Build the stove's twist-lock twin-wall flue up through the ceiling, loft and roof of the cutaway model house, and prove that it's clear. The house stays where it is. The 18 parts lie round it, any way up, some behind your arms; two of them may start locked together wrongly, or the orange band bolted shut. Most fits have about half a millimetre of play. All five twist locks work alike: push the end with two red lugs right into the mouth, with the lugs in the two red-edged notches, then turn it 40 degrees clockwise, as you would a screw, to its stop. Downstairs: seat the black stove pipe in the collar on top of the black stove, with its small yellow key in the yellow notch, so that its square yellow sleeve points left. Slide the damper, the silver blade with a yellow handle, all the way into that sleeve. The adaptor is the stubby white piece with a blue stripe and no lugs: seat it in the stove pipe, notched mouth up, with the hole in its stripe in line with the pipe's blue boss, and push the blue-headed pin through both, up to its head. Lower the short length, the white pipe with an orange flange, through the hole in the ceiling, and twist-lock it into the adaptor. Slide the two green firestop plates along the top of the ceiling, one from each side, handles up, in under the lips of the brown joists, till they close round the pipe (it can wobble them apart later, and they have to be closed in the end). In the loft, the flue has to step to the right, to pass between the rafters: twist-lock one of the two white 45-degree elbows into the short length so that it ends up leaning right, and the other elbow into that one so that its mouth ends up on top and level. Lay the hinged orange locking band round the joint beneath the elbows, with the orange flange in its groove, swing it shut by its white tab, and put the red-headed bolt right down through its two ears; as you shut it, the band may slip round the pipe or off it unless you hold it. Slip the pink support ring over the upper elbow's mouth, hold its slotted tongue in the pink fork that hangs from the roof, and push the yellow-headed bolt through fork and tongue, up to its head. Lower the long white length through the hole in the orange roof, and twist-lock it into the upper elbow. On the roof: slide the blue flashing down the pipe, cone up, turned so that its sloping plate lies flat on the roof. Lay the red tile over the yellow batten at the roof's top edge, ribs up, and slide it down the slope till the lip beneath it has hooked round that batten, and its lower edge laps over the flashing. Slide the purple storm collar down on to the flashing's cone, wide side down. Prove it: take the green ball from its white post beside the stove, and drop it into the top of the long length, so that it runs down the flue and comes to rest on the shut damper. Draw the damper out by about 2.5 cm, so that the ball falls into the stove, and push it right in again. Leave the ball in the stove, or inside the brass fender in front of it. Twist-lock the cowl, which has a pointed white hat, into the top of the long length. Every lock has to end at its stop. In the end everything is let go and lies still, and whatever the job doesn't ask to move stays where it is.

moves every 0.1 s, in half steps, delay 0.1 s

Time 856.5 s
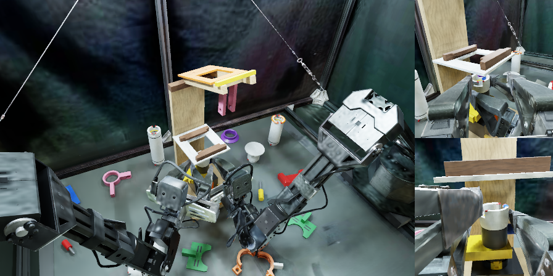C542 R495628373447473580583500555045 L498618360536483592593500464045

L505500498
hold
hold
hold
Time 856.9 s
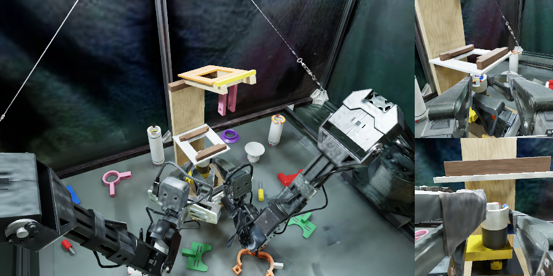C542 R495628373447473580583500555045 L498618360537483591593500463045

hold
hold
R500502500500500500493 L504504495
R500500500500500500493 L504506495
R500502500500500500495 L504502495
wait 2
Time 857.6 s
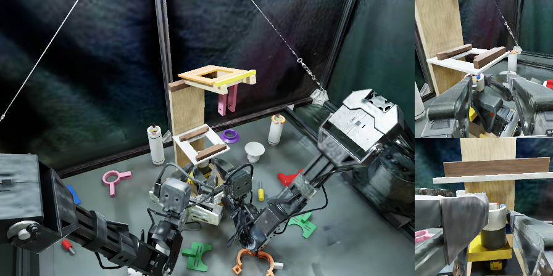C542 R496628373447473580584500555039 L499618359537483591593500463045

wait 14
L492500490
L485502480
L480502471
L477498469
L467496456
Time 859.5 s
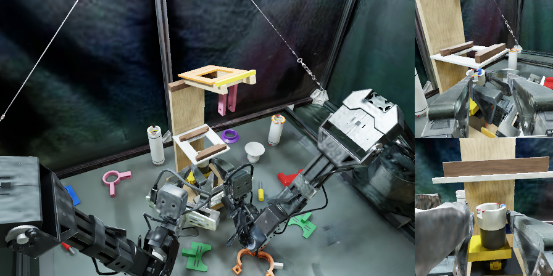C542 R496628373447473581584500555039 L497619355537483591593501463045

L460492444
L459488441
L464488448
L468486459
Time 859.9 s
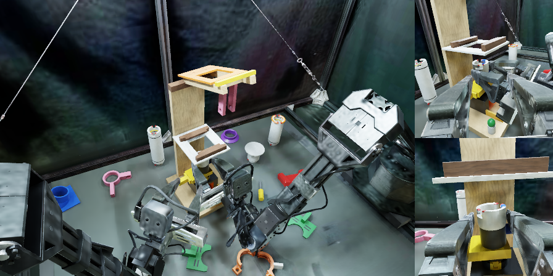C542 R496628373447473581584500555039 L491620346537484591593502463045

L479488475
L481490480
L482490481
L483490479
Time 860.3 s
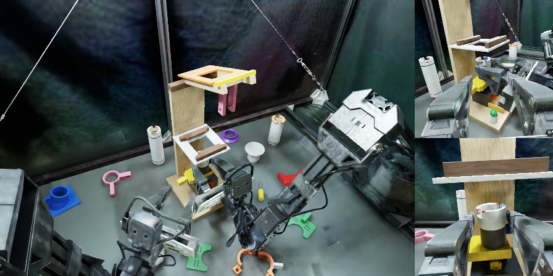C542 R496628373447473580584500555039 L487620342537484592593502463045

L487492481
L483492484
L485492484
L485492484
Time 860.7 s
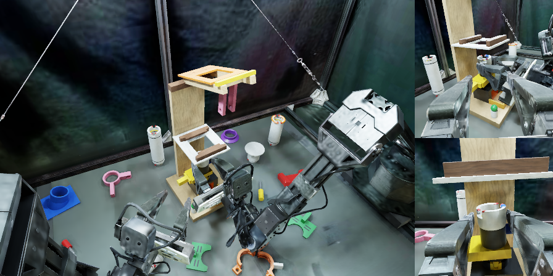C542 R496628373447473580584500555039 L485620340537483591593502463045

L489492486
L491492491
L493492497
L495492497
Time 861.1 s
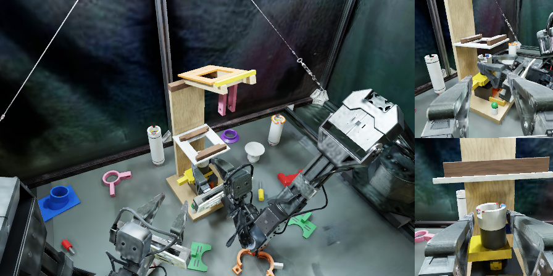C542 R496628373447473580584500555039 L485620338537483591593502463045

L495492497
L495492497
L496496498
hold
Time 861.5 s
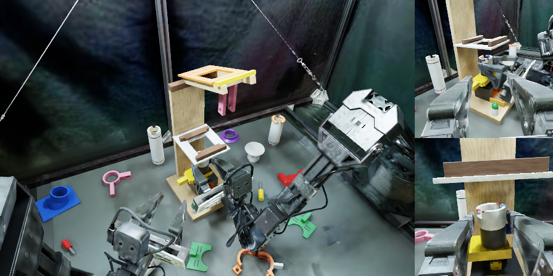C542 R496628373447473580584500555039 L484619338537483591593501463045

hold
hold
R500500500500500500511
R498500499500500500511
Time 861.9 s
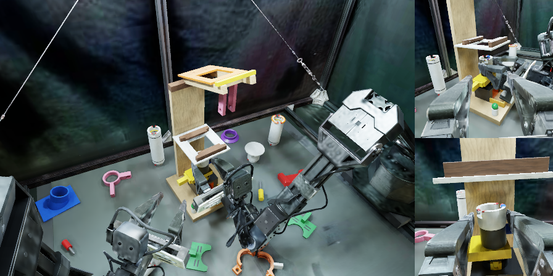C542 R495628373447473580583500555043 L484619338537483591593500463045

R500498500500500500507
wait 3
R505500498
R511502494
R518506484
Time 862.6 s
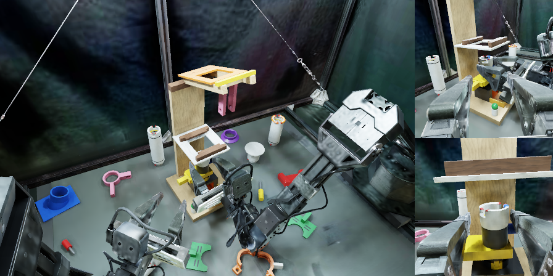C542 R496628373447473581584500555049 L484619338537483591593500463045

R522510475
R518508475
R518510475
R518512480
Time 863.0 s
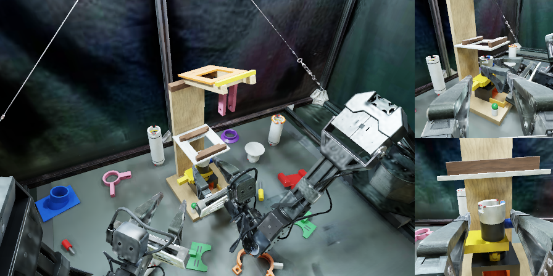C542 R498628370448473581584501555049 L484619338537483591593500463045

R518514480
R518512480
R517510482
R516510483
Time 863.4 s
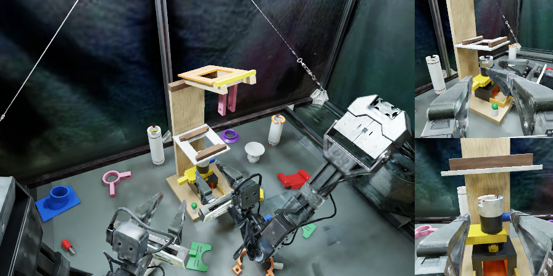C542 R500629367448473581584501554049 L484619338537483591593500463045

R515510481
R513510486
R511508490
R507506494
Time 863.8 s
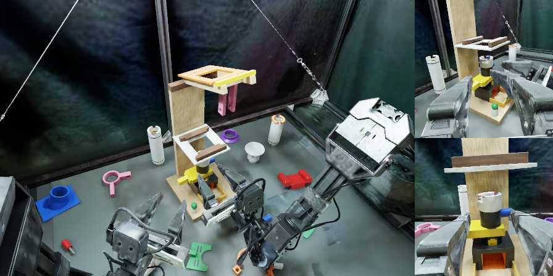C542 R501630365448473581584501555049 L484619338537483591593500463045

R506504496
R506506496
R506506496
R505504498
R503502499
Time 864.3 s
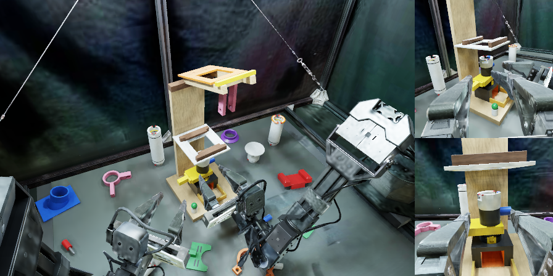C542 R502631364447473581584500555049 L484619338537483591593500463045

hold
hold
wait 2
R493494497499492502489
R482488496499484502489
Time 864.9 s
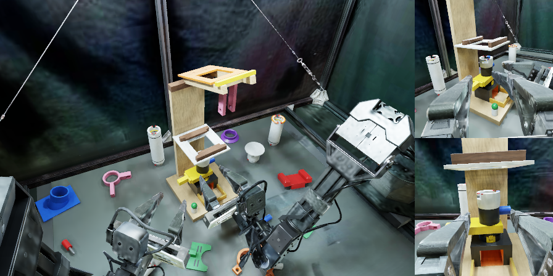C542 R502631364446473580583500556046 L484619338537483591593500463045

R475480493498476504493
R469472495497474505500
R471466496497476505500
R473470501498478504500
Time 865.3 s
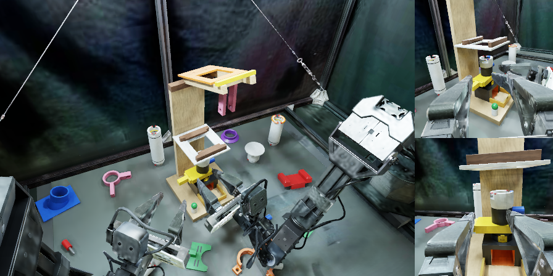C542 R498630361434472570573500568039 L484619338537483591593500463045

R476470500497478503500
R478472501497480503500
R478470499497480503500
R479472497497478501500
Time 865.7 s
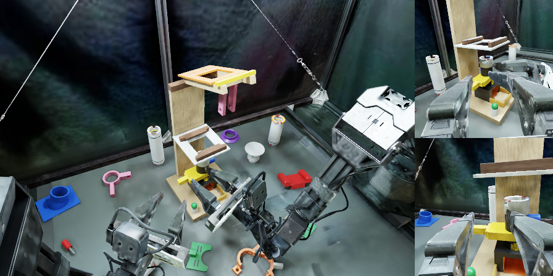C542 R495628359425473561563501578039 L484619338537483591593500463045

R482474496497478501500
R482476496497480501500
R484478497497480501500
R486478498496482500500
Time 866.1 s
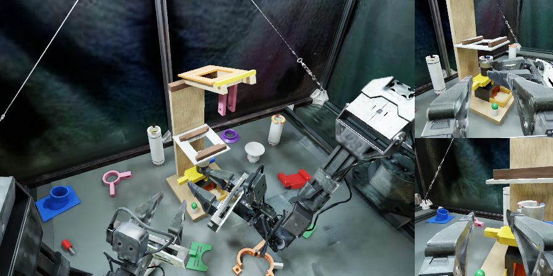C542 R492626356417474549551501586039 L484619338537483591593500463045

R488478501496484500500
R489478499497486501500
R491480500498486499500
R489480499498486499500
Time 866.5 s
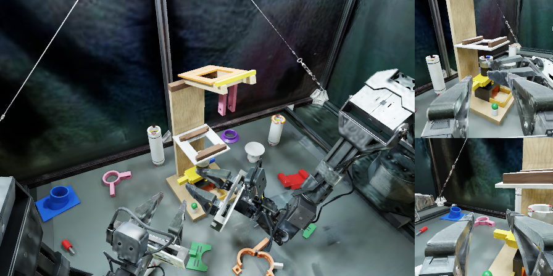C542 R491625354412476540541501591039 L484619338537483591593500463045

R489478499496484498500
R490478498496480498500
R490478498496478498500
R492478498497478497500
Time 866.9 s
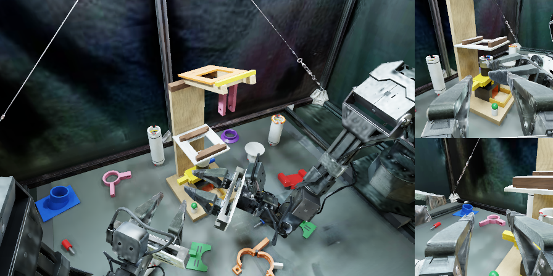C542 R490624351407479529529502596039 L484619338537483591593500463045

R495480496495478496500
R497482497496478494500
R500482496496478494500
R503484495499476493500
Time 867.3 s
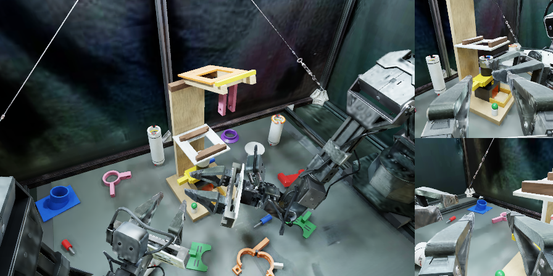C542 R490623349402484515515503599039 L484619338537483591593500463045

R505486494498474490500
R509490495499474488500
R512492499501478489500
R512492499500480491500
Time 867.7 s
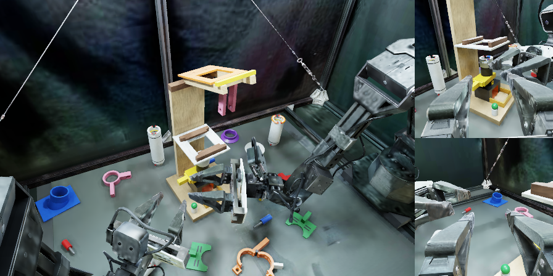C542 R492623346400491498498503600039 L484619338537483591593500463045

R513496500500484491500
R513496501500486491500
R514496504502488492500
R515496507502488492500
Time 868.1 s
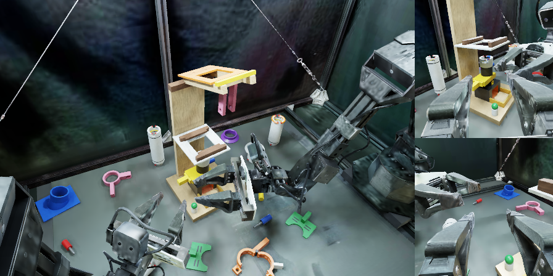C542 R495624343401498487487503599039 L484619338537483591593500463045

R517498506502486490500
R522502506502486490500
R532510506503482484500
R542516504505478480500
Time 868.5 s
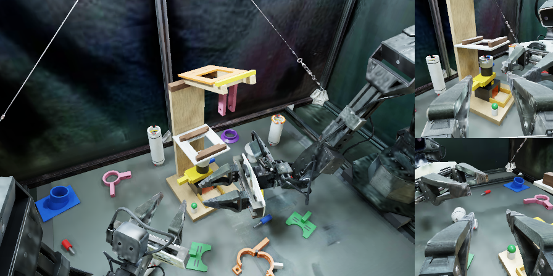C542 R499626342403506476476504597039 L484619338537483591593500463045

R562526509511474472500
R581538511513472466500
R600552517518472462500
R609558521521474459500
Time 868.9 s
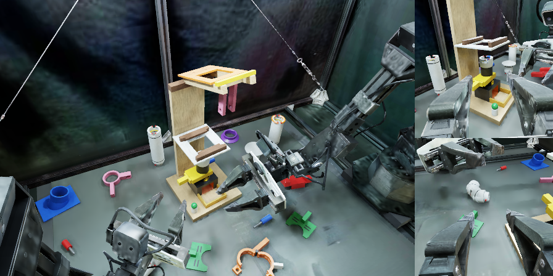C542 R513632342412526460460504591039 L484619338537483591593500463045

R613562532525478461500
R615564537526480462500
R604558541525486465500
R594550541523490469500
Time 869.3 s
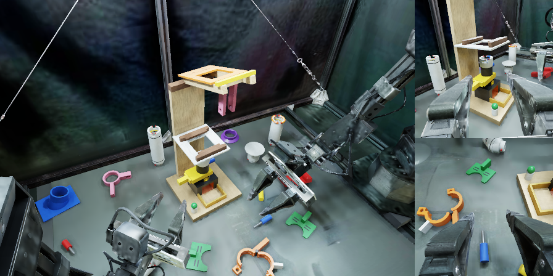C542 R533643346427551455448502586039 L484619338537483591593500463045

R575542537520492476500
R561536535517496482500
R535522525511500490500
R515512516505502494500
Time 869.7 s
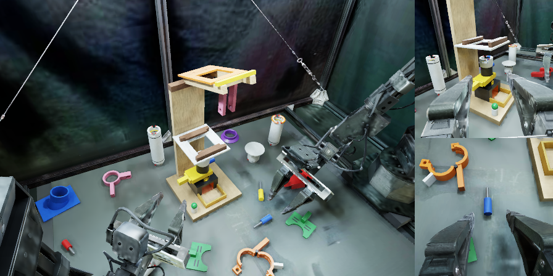C542 R544648351436563457444500583039 L484619338537483591593500463045

R504508511
R500506509
R498504510
R496502509
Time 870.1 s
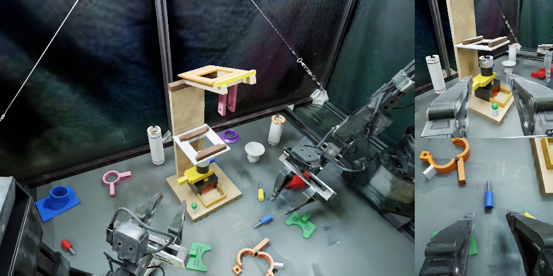C542 R545648351436564458444500583039 L484619338537483591593500463045

R498502508
R497502505
R499504502
R499502502
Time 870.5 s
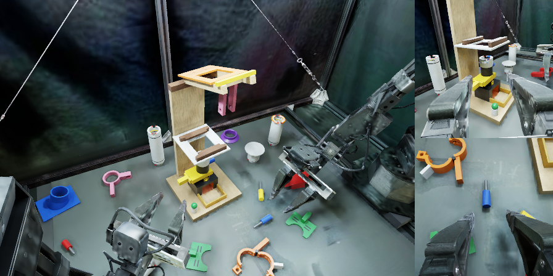C542 R545649352436564458446500584039 L484619338537483591593500463045

hold
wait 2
R490514489499502502500
R481522480
R482522476498502504500
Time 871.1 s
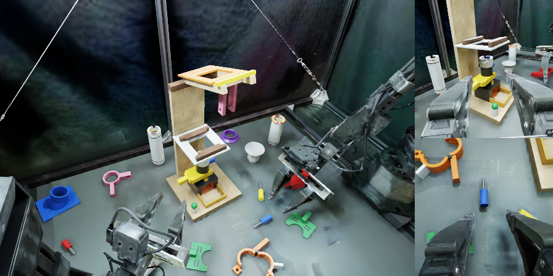C542 R544651352435565460447500585039 L484619338537483591593500463045

R480516477
R478512481
R478510481
R482508483498500504500
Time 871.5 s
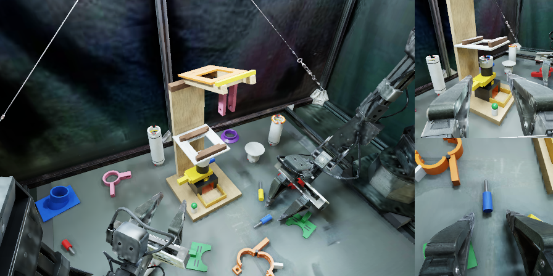C542 R541655349435564460449501586039 L484619338537483591593500463045

R483506484
R483504485
R483502484
R483502485500496504500
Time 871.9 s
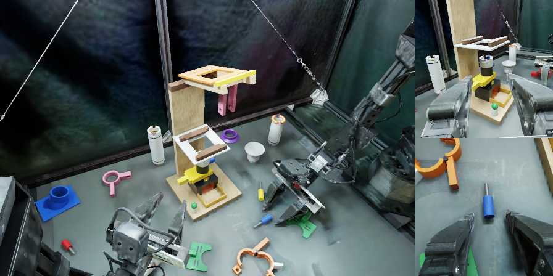C542 R539657348434564460450501586039 L484619338537483591593500463045

R488502488
R493500490
R499502493
R500500491
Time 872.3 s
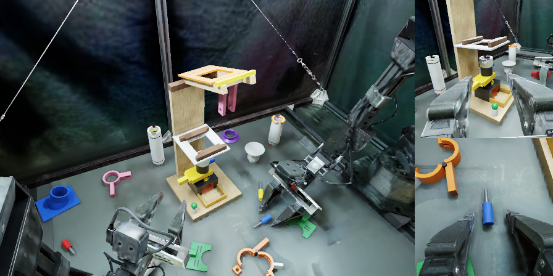C542 R538657347433563460450501586039 L484619338537483591593500463045

R500500491
R500502491
R501502494
R502500496
R503502497
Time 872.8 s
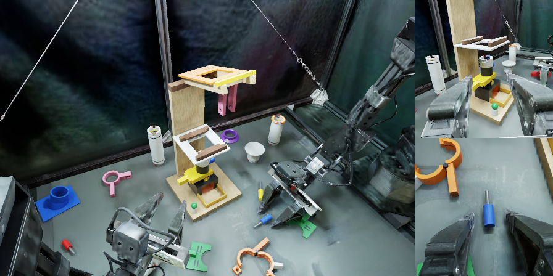C542 R537657347433562460449500586039 L484619338537483591593500463045

hold
R503502497
R503502497
hold
R503502497
R503502497
R503502497
R503502497
hold
R502500496500498500461
R503502497501498498461
R500502504501502498475
R498502508500502500489
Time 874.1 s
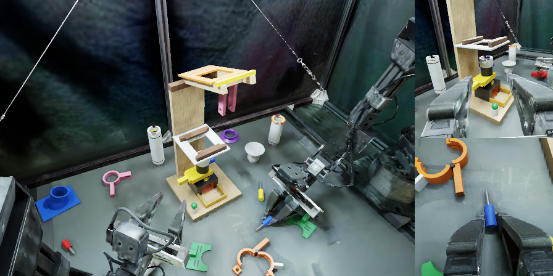C542 R538657345434562458446500584012 L484619338537483591593500463045

R498500508500504500489
R498502508500504500489
R498500508
R499500506
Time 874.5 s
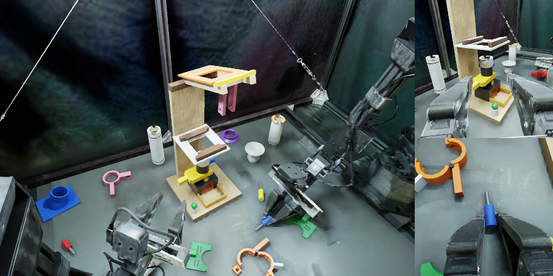C542 R538657345434562459447500585012 L484619338537483591593500463045

R502502505
R500500504
R502502505
hold
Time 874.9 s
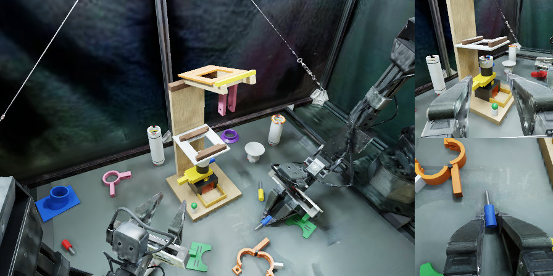C542 R538657345433562459448500585012 L484619338537483591593500463045

hold
hold
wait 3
R497480503501500503490
R492462507
